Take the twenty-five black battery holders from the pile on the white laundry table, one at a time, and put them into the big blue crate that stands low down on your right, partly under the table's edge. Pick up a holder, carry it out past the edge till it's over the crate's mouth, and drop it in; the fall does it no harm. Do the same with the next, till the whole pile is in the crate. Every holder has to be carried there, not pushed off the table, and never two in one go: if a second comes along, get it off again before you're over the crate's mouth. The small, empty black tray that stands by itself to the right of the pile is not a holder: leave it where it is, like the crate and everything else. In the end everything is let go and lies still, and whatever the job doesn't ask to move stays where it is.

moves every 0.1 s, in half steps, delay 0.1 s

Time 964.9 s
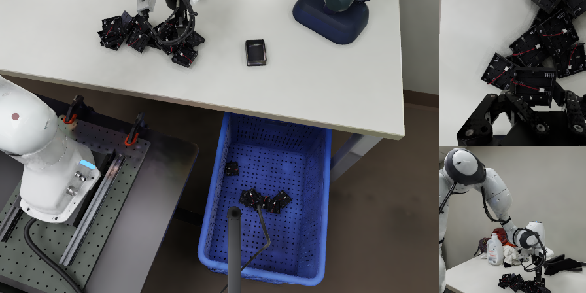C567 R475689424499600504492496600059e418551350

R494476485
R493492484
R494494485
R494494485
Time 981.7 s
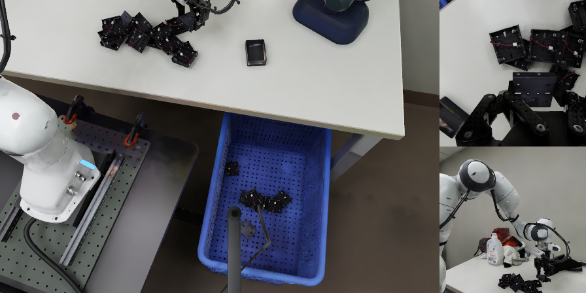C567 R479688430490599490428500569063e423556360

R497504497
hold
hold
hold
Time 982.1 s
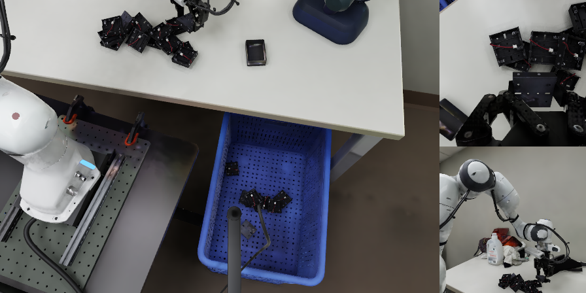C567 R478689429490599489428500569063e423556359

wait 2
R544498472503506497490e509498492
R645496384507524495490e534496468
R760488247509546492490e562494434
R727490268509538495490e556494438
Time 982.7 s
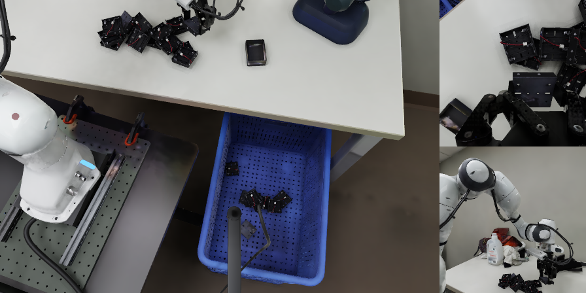C567 R493689418492599491435502576063e425556357

R646490332510522498490e538494451
R647484268514532496490e536492434
R657476171515544489490e537490414
R631480209513538490490e531492425
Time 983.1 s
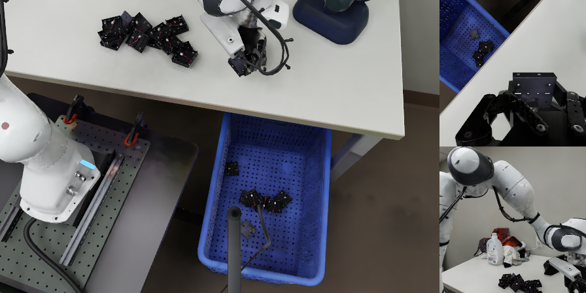C567 R519687385494600494450502586063e432556349

R579484293511522493490e519492443
R550482295509522492490e511492442
R534484336508520491490e507494454
R525488373508514494490e505496465
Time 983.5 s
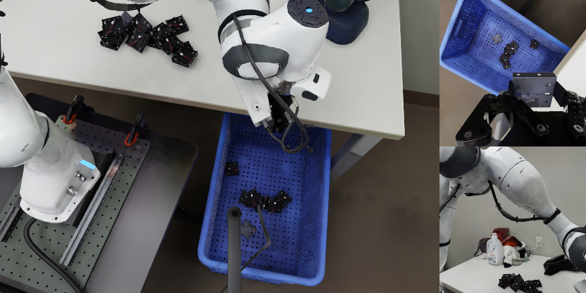C567 R536684339498600497468502595063e436555339

R513492425507506495490
R506494484508498496490
R503498515507496498490
R503498518507494498490
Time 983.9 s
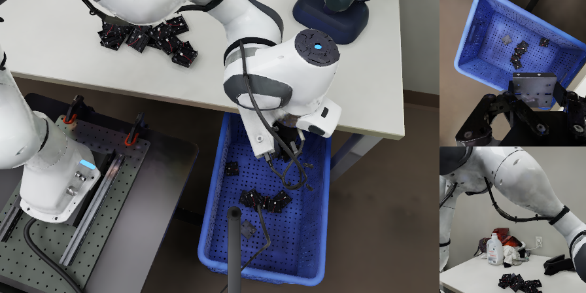C567 R537684328499600497473502596063e437554336

R503498515507496498490
R504498508504496498490
R502498504
hold
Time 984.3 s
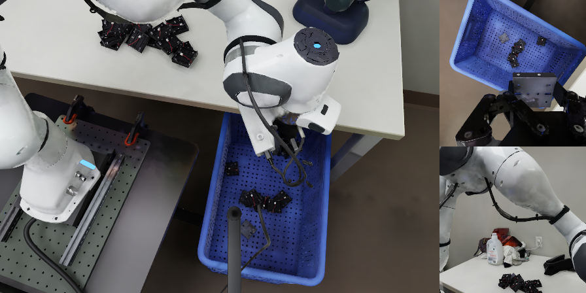C567 R537684330500600499471501596063e437554336

hold
hold
hold
hold
R500498497500500500515
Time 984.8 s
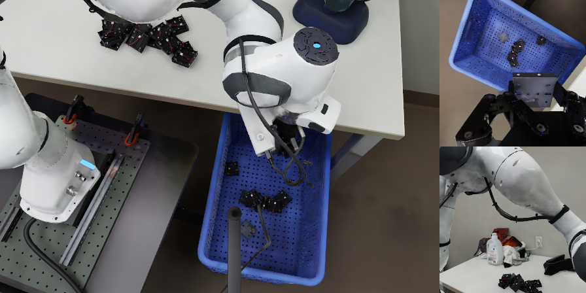C567 R537683330500600500471500596063e437554336

R500496497500500500515
R500496497500500500515
R500498500500500500508
R498498499
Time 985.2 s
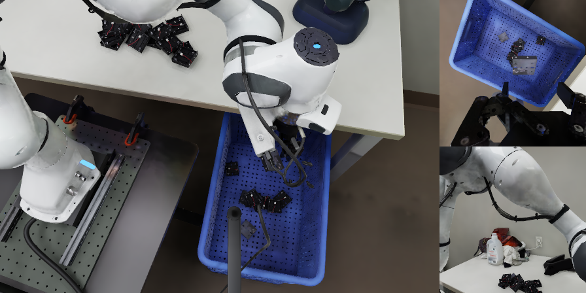C567 R537683330500600500471500596078e437554336

hold
hold
hold
hold
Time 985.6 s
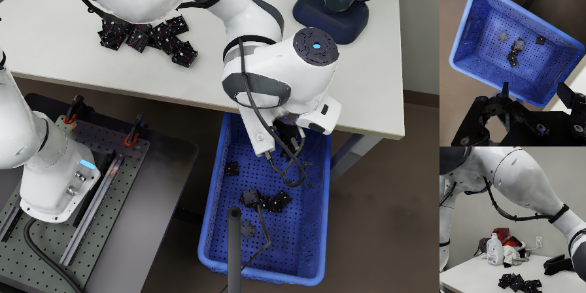C567 R537683330500600500471500596078e436554335

hold
hold
R485504547500490500500e492496506
R435514664500464503500e466488519
R353522804502432504500e432476532
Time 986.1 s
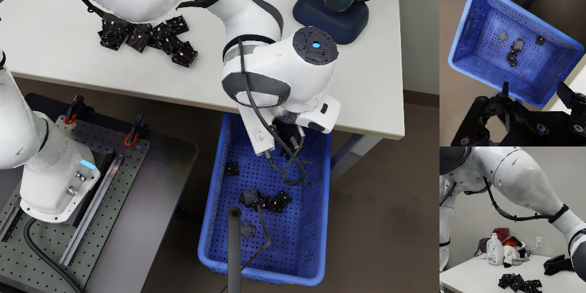C567 R535683335499600501467499594078e434553337

R367518769502440501500e437478529
R401510677498462499500e454484519
R342508692497448497500e437478508
R263506722498426496500e415472500
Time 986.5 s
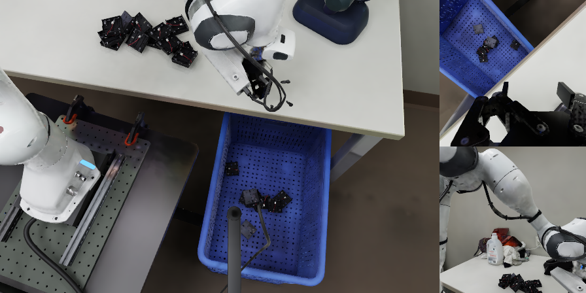C567 R516686374497600501439497579078e426551341

R287504693498436496500e424476497
R254502686499434494500e420476491
R307500615499450494500e440480482
R381498557499470494500e461486481
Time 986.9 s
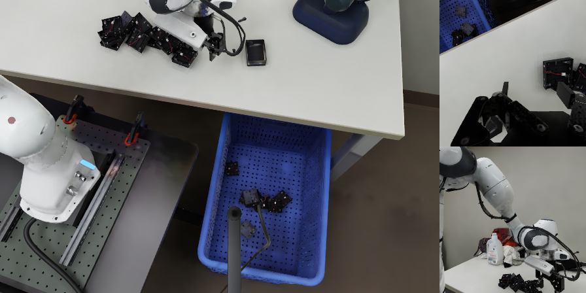C567 R480688406498600500413498550078e417548342

R444498518501488496500
R491498495
R509498489
R509500492
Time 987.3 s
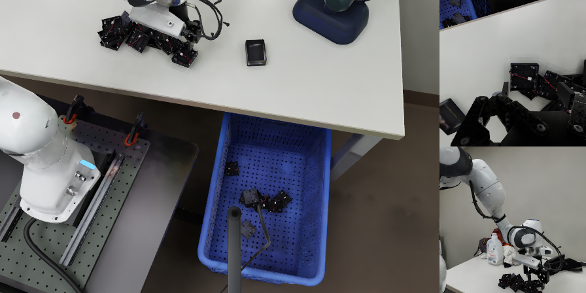C567 R472687409499600500410499544078e414547340

R508500494
R507502495
hold
hold
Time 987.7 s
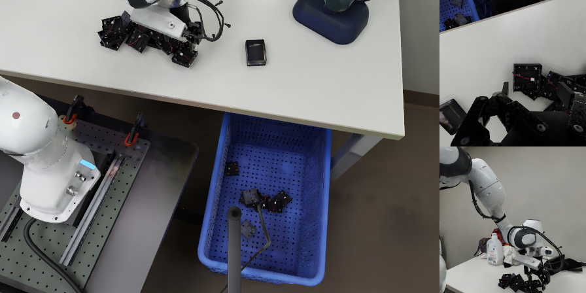C567 R473687408500600500410500544078e414547340

hold
hold
R497500503
hold
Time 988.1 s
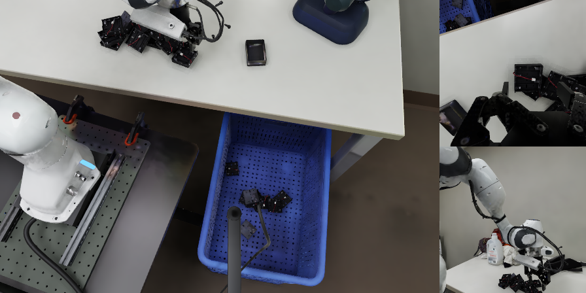C567 R474687408500600500411500546078e414547340

hold
hold
hold
hold
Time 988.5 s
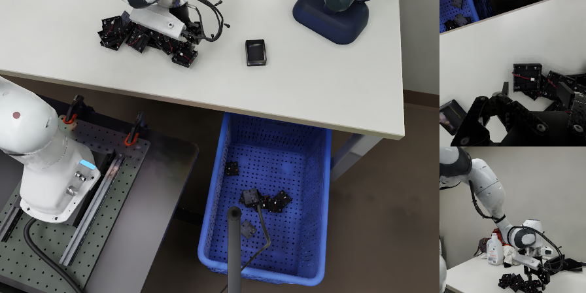C567 R473687409500600500411500545078e414547340

R500528500500500500490
R500550500500500500490
R500562500499500502493
R502568501
R503566505
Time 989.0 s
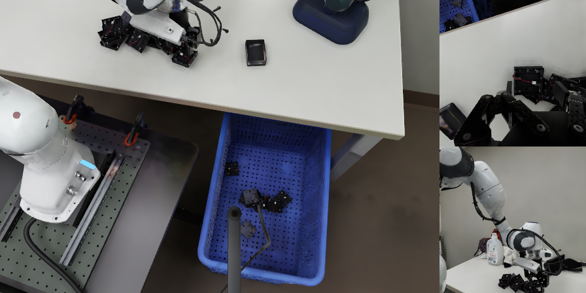C567 R473691408501600500411501546068e415548342

R504558508
R502550510
R502542510
R504536511
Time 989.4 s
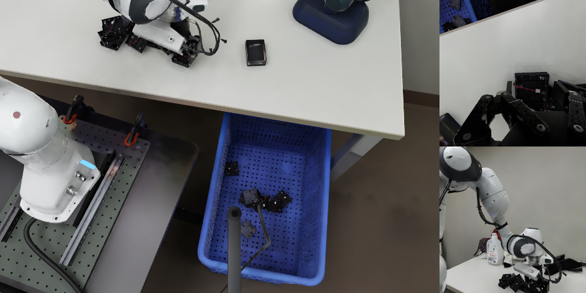C567 R473698407501600499412501547068e417550348

R504532511
R504530511
R504530511
R504530511
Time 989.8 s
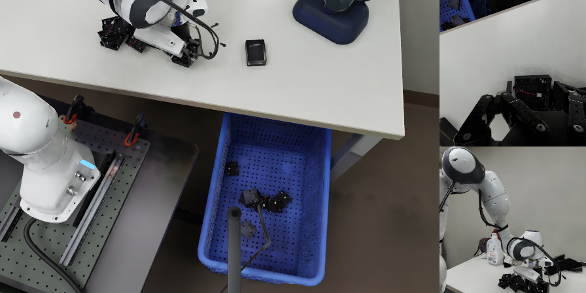C567 R473701407501600499412501547068e418551350

R504526511
R507520511
R507516511
R507512511
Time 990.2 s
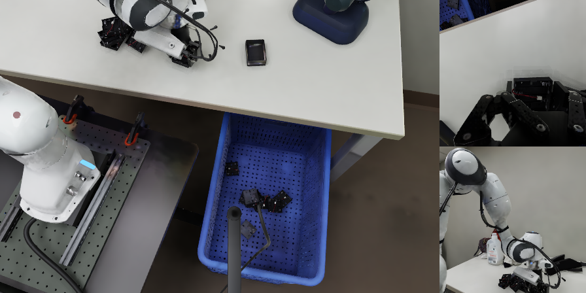C567 R472703407501600499412501547068e419552352

R507512511
R507512511
R506512508
R506510505
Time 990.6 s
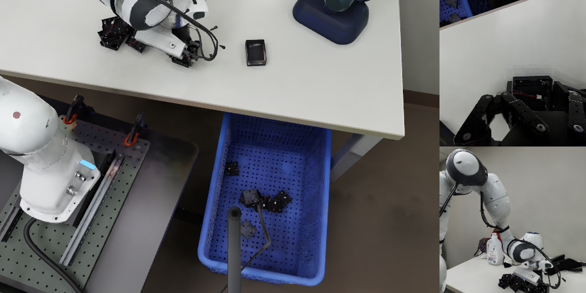C567 R473704408500600500411500546068e420552352

R504506501
hold
hold
hold
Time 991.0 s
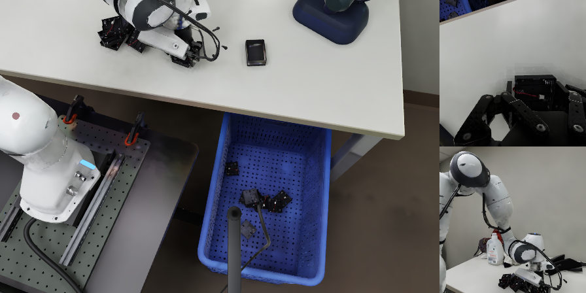C567 R474705409500600500411500545068e421553354

R497496500
R497496500
R498496499
R498496499
R498496499
R498496499
R498496499
R498496499
R498496499
R498496499
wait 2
R497500497
R497500497
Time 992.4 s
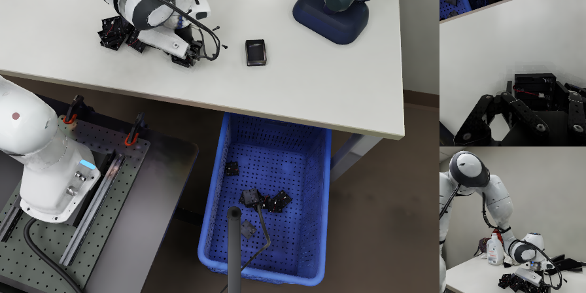C567 R474705409500600500411500545068e421553354

R497500495
R497500495500500500460
R497500497500500500460
R497500497500500500460
R498500499500500500460
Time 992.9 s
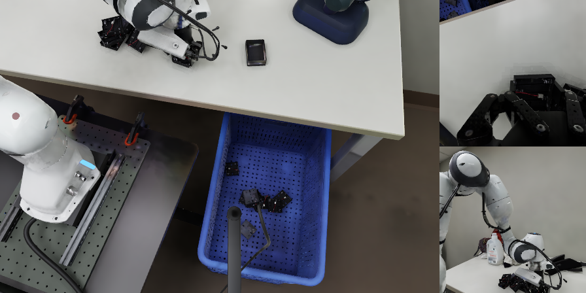C567 R473705409500600500411500545059e421553354

R498500499500500500460
R500500500500500500460
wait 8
R500454500
R500408500
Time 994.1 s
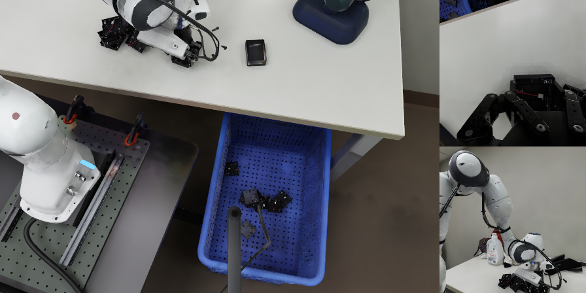C567 R473704409500600500411500545059e420552352

R500394500
R500392500
R498426499
R495462496
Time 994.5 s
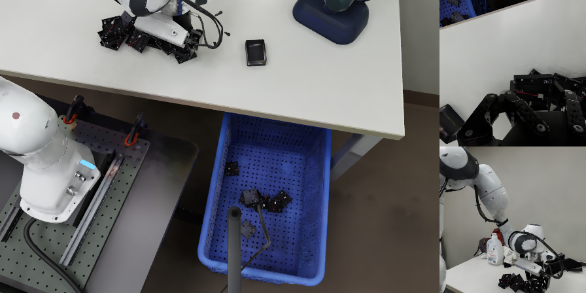C567 R474690409499600502411498545059e416548344

R497490495
R497504495
R498506496
R500504497
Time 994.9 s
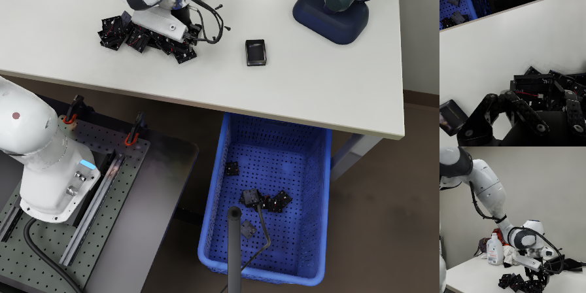C567 R473688409499600502411498545059e414547341

hold
hold
hold
hold
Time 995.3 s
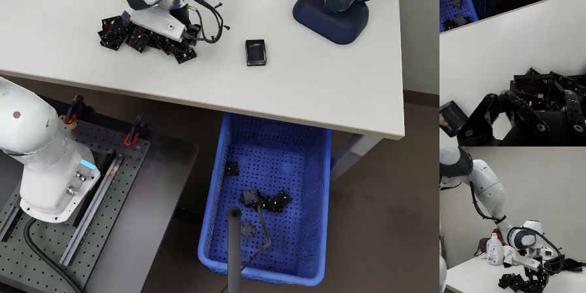C567 R473688408500600500411499545059e414547341

hold
R526502490500508500490e507502504
R588500453499528502490e525506508
R673496394499558502490e549514509
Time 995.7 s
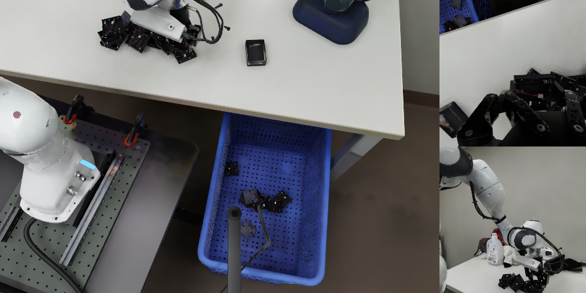C567 R475688407500600500413500549059e416547340

R753492315500586503490e575522507
R708494345500570503490e565520509
R719494294500580503490e577526504
R709492255502588501490e585530497
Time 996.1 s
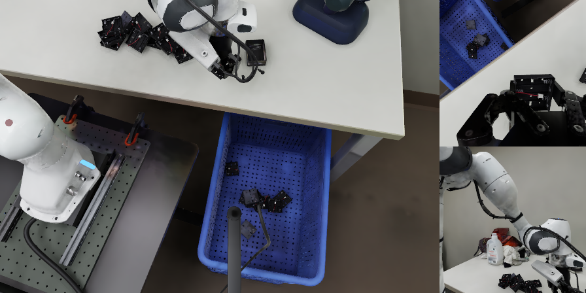C567 R507686379500600499438500579059e423549339

R657496313502568501490e570526500
R650492274502570501490e574530491
R618492284502564501490e568528486
R593494320503554500490e559526489
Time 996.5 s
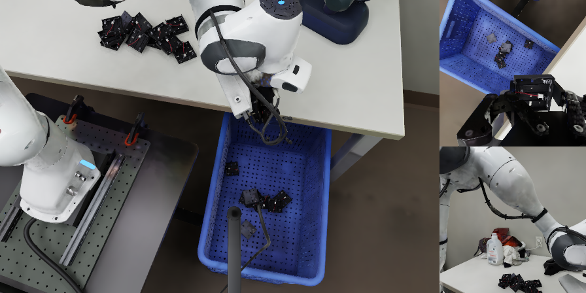C567 R528684347500600499469501595059e430551337

R561498385501534498490e543520494
R533504457503516500490
R519508505
R513508519
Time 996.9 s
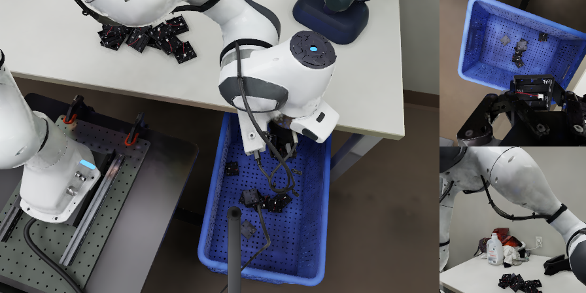C567 R536682327500600499487501599059e435553334

R512508517
R510506513
R508504509
R507504504
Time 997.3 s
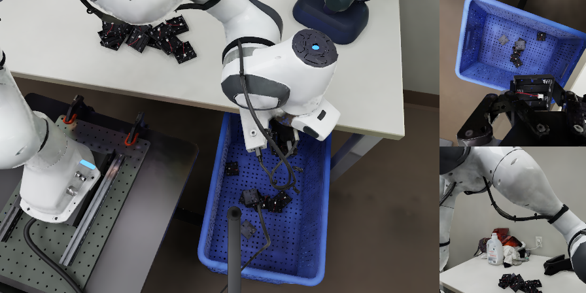C567 R537683329500600500488500599059e436554335

R504502498
hold
R498500496
R498498496
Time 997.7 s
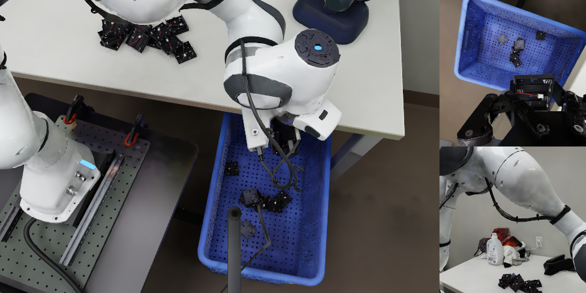C567 R538684329500600500489500599059e437555336

hold
hold
hold
hold
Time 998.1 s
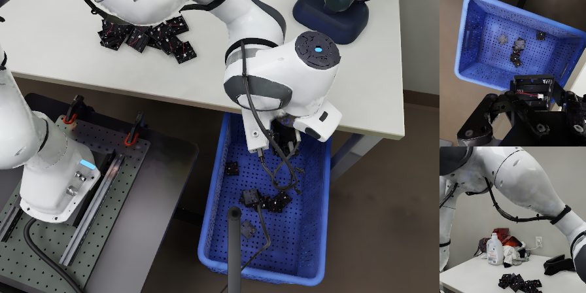C567 R538684329500600500488500599059e437555336

hold
hold
hold
hold
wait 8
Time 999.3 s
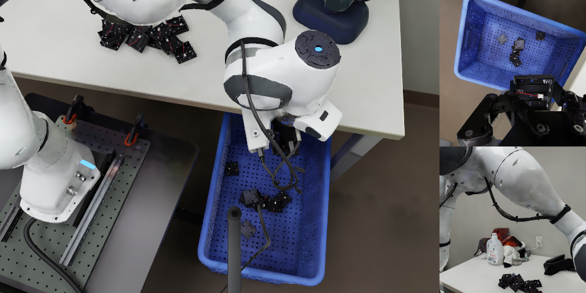C567 R538683329500600500488500599059e437554336

hold
R497500500500500500519
R497498500500500500519
R497498500500500500519
R497498500500500500511
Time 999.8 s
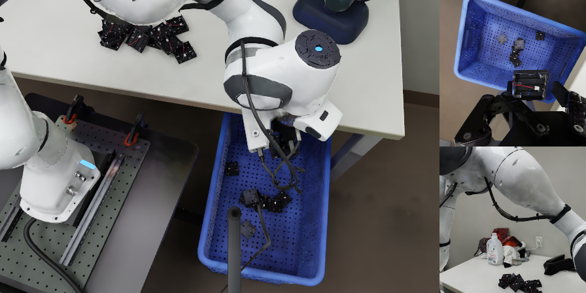C567 R538683329500600500488500599071e437554336

hold
hold
hold
hold
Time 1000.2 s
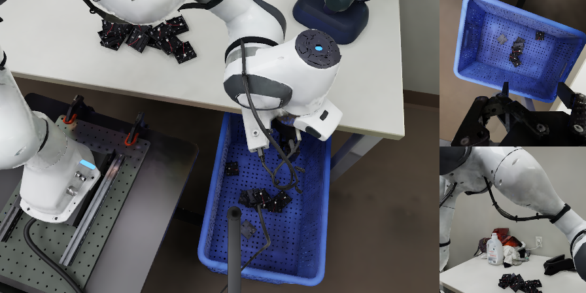C567 R538683329500600501488499599078e437554335

hold
hold
hold
hold
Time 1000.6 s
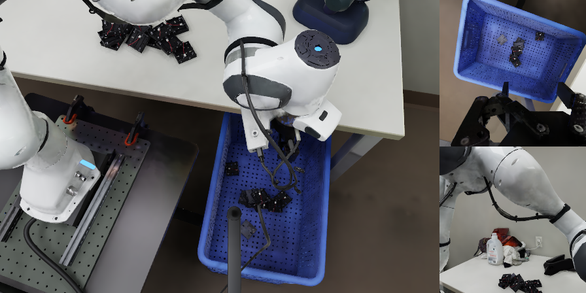C567 R537683329500600501488499599078e437554336

R499500514497498500500e499500504
R491504558496494502500e496500515
R476508623493486505500e490500528
R452512694489480507500e482500544
R421514754486476507500e473500558
R434512694489484504500e478500546
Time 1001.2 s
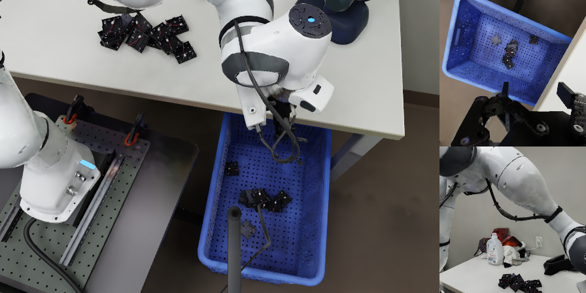C567 R534684347498600499479501598078e435554339

R407512708486482501500e471498548
R375510718482478500500e462498549
R328508753480470496500e449496556
R362504692484478497500e459498544
